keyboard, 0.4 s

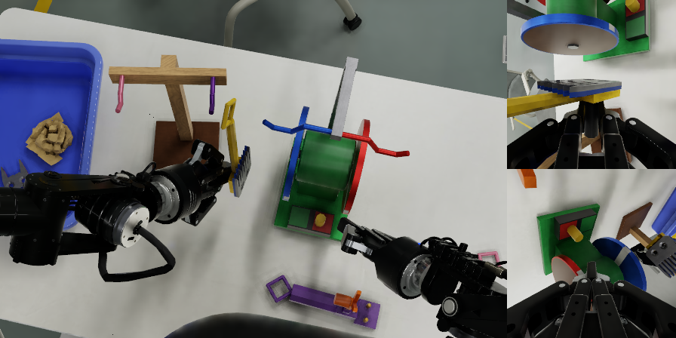R 144 906 250, -49 64 60, -81 -59 -3, 0. L -45 884 332, 50 71 50, -20 65 -73, 17. Camera 1034, 0 93 36, 100 0 0

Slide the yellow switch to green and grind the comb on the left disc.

R> a1 f56 w25 i1 e4 j2 L> d11 f12 w18 i5 q3 j4 x17
